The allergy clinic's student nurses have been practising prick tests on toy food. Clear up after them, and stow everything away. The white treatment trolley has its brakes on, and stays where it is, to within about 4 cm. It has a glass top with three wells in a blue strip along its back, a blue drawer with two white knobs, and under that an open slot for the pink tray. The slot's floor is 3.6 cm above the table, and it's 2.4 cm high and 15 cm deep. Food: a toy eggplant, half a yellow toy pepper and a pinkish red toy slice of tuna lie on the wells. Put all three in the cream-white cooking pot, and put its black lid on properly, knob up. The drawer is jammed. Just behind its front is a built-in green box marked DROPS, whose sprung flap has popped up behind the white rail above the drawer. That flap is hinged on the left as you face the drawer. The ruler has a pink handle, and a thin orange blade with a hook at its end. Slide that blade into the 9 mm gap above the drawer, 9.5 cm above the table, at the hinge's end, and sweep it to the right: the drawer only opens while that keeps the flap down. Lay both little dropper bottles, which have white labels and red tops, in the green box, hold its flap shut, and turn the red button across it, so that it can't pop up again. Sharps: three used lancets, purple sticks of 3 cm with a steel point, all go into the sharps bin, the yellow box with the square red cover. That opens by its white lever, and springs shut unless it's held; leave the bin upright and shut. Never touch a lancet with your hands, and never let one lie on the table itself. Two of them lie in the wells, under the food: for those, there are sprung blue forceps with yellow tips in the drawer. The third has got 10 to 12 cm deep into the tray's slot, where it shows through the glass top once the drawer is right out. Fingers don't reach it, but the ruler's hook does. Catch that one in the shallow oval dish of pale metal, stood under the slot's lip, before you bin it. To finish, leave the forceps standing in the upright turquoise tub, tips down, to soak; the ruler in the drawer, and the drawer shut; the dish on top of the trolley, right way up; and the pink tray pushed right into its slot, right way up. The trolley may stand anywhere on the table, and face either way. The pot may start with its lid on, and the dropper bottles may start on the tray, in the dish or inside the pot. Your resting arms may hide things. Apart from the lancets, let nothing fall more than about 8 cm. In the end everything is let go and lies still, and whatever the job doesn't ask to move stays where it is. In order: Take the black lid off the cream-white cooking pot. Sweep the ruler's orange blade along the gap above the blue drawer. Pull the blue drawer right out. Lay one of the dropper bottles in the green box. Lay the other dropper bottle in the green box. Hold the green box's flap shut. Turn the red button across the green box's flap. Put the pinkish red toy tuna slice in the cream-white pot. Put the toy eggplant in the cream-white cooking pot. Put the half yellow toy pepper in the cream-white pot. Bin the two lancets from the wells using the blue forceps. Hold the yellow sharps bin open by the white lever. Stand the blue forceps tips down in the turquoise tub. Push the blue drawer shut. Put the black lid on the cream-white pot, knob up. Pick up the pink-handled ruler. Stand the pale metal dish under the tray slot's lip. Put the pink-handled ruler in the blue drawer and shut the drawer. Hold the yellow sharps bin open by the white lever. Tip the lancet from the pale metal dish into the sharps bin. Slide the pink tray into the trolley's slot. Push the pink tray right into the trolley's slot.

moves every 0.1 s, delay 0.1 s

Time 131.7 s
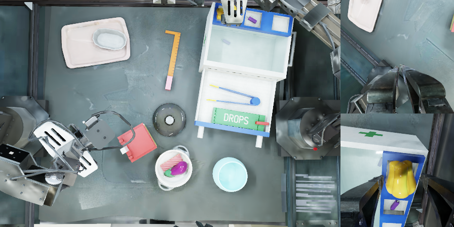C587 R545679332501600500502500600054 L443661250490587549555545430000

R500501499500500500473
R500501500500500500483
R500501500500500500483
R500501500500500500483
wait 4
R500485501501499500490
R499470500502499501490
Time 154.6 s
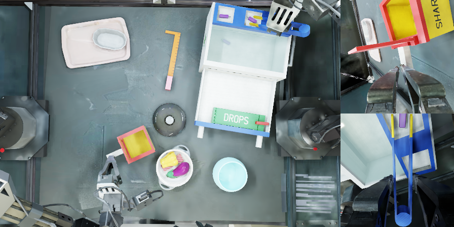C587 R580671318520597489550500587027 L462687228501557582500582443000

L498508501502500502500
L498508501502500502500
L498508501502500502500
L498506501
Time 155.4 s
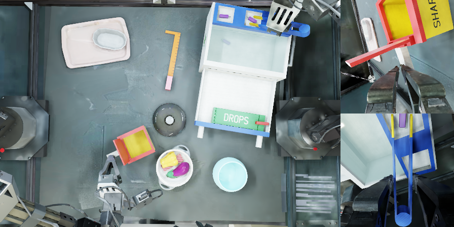C587 R580671318520597489550500587027 L461689228500556583499583444000

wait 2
R500500500501500500490
hold
R499499500501500500488
R500499500501500500490
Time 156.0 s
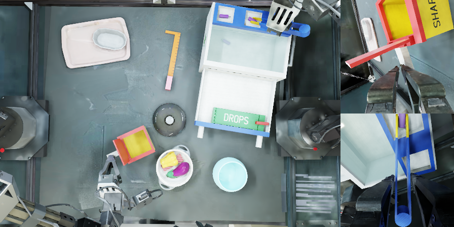C587 R580671319520597489550500587021 L461689228500556583499583444000

R500499500501500500491
R500499500501500500491
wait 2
R499489498
R498480497
R488478491501498501490
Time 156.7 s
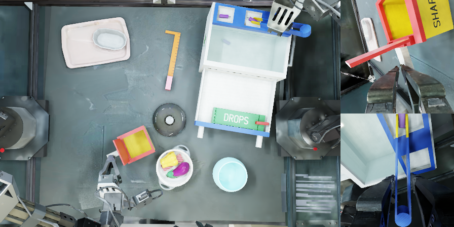C587 R581670318521597489550499587021 L461689228500556583499583444000

R479479484502497502490
R472487478502495502490
R469493474501494501490
R470497473500494500490
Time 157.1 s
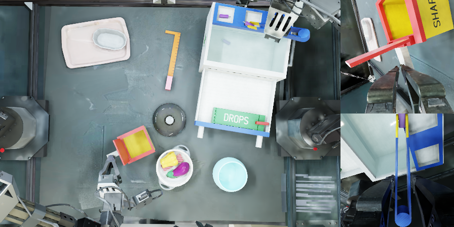C587 R573664311521597491546498589021 L461689228500556583499583444000

R470499472499495500490
R471501472499495500490
R470502473499495500490
R470502473499494500490
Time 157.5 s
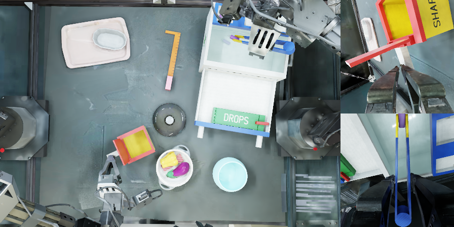C587 R563664301521597492540498592021 L461689228500556583499583444000

R470502472499494500490
R469502473499495500490
R468501473499495500490
R469500474499495500490
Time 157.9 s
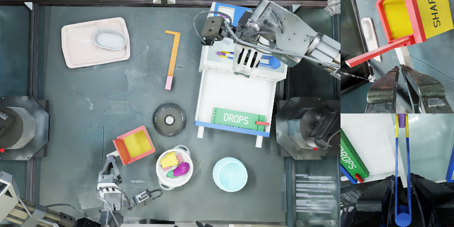C587 R554665291522597493534499594021 L461689228500556583499583444000

R469499473500494500490
R468499473500494500490
R467499473500494501490
R467499473499495501490
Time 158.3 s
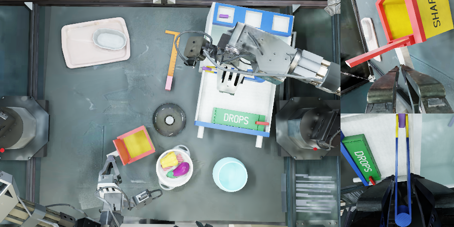C587 R544665282523597495528499596021 L461689228500556583499583444000

R467500473499495501490
R468500472500495500490
R468500473500495500490
R468500472500494501490
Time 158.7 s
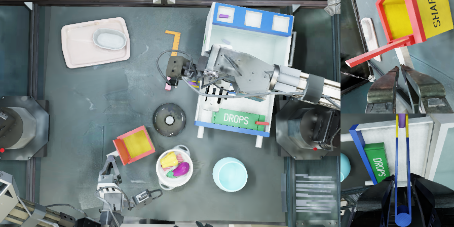C587 R534665273524597496522499598021 L461689228500556583499583444000

R468501472499494501490
R467501472499495501490
R468502472500495500490
R468503472500495501490
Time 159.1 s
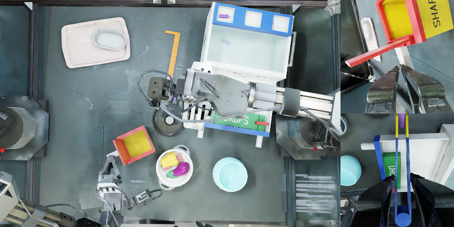C587 R524666263524597497516499599021 L461689228500556583499583444000

R468503471500494501490
R469504471500494501490
R469506471499495501490
R470507472499495501490
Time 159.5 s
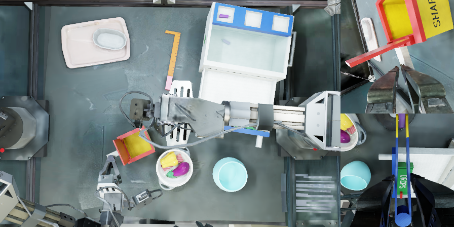C587 R514668254524597499509499600021 L461689228500556583499583444000

R470508472499495501490
R470509472500495501490
R472510473500495501490
R480506480500496501490
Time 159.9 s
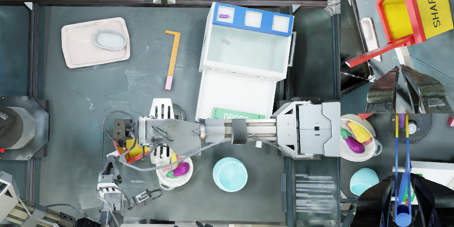C587 R505672246525597500504499600021 L461689228500556583499583444000

R483505484499497502490
R484505487499498502490
R485506486500498502490
R487504487500498501490
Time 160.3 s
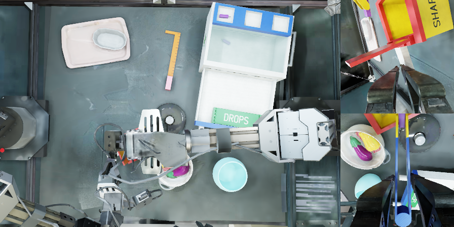C587 R500675241525597500500500600021 L461689228500556583499583444000

R490504489
R493505494
R495504497
R496505497
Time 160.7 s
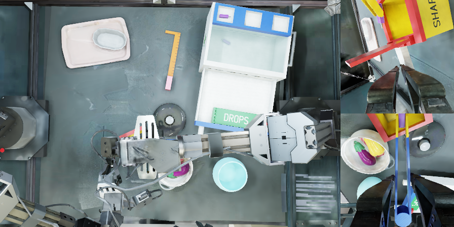C587 R498678238525597501499499600021 L461689228500556583499583444000

R497506497
R498507497
R499506497
R499504497
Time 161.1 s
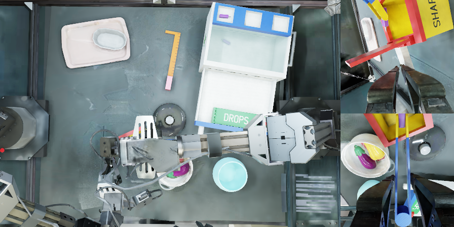C587 R497680238524597501499500600021 L461689228500556583499583444000

R499502497
R500501497
R500500497
R500499497
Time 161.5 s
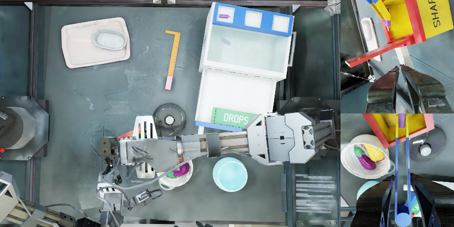C587 R497681238524597501499499600021 L461689228500556583499583444000

R500499498
hold
hold
hold
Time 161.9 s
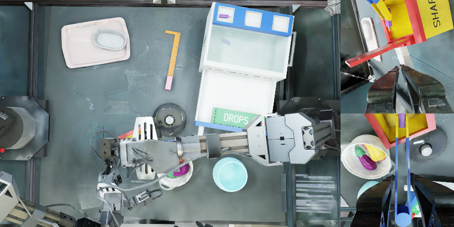C587 R497681237524597501499499600021 L461689228500556583499583444000

hold
R500498500500500501514
hold
R500498500500500501496
R500497500500500500488
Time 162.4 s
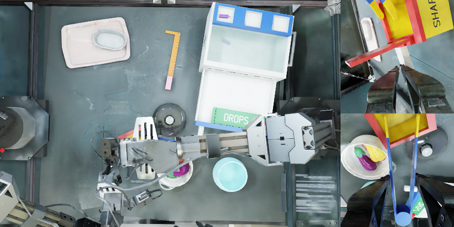C587 R497681237524597501499499600034 L461689228500556583499583444000

R499496500500500501491
R499496500
R499497499
R499497500
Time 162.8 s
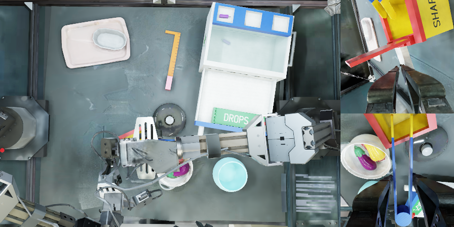C587 R497681237525597501499499600027 L461689228500556583499583444000

R499497499500499501506
R499499500
R501485504499500501500
R503469508500500502500
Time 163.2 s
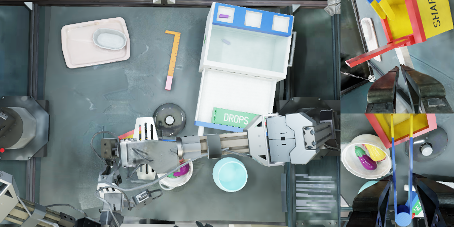C587 R497680237524597501499499600027 L461689228500556583499583444000

R510469518
R516476527
R520485535
R522489538500502498500
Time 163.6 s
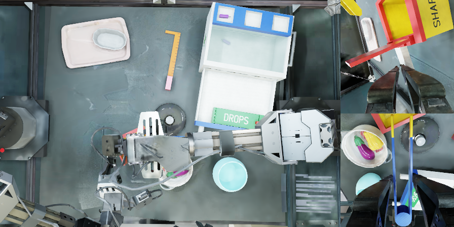C587 R501669243521598501498500600027 L461689228500556583499583444000

R522491536
R523492535
R523495535500501499500
R523497535
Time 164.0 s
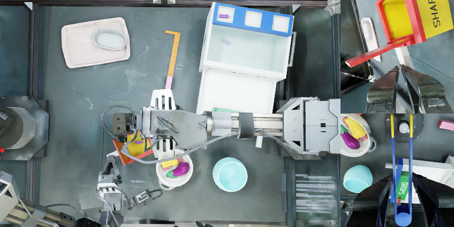C587 R508665254521598500499500600027 L461689228500556583499583444000

R524499536
R524500536500502498500
R524501536
R524503535
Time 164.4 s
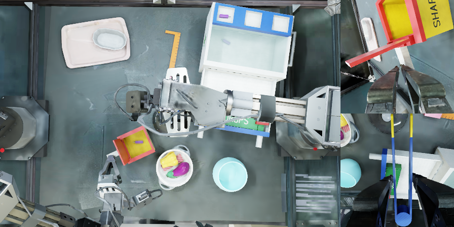C587 R516662266520598500501500600027 L461689228500556583499583444000

R524505536
R524505535
R524506535500502497500
R525506535500502497500
